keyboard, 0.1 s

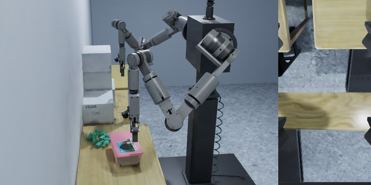R -121 682 2248, -1 100 1, -13 -1 99, 74. L -23 679 1291, 0 100 -2, -11 2 99, 74. Camera 972, 0 34 94, 100 0 0

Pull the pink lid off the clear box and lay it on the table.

R> r1 L> f1 k1
